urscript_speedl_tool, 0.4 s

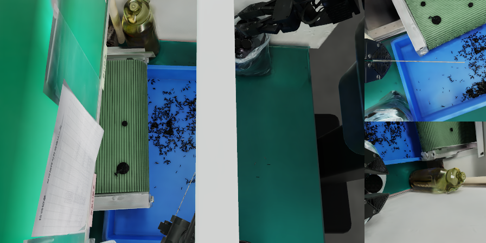R 163 845 502, -72 67 20, 27 1 96, 31. L -24 786 -35, -25 97 7, 88 26 -41, 1. Camera 1122, 0 97 25, 100 0 0

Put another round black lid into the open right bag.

speedl(in_tool([-0.051, 0.000, 0.048, 0.00, 0.00, -0.01]), a=5) # right
rq_move(204) # right
speedl(in_tool([0.000, 0.000, 0.000, 0.00, 0.00, 0.00]), a=5) # left
rq_move(255) # left
